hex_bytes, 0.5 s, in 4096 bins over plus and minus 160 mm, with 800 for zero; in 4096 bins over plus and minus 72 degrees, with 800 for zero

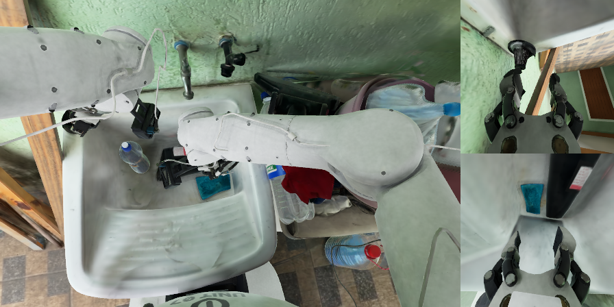R 8 780 209, 7 100 2, -33 0 95, 69. L -256 571 248, -52 85 6, -21 -6 -98, 52. Camera 984, 8 95 30, 100 -8 0

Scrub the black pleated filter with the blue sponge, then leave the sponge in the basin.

done
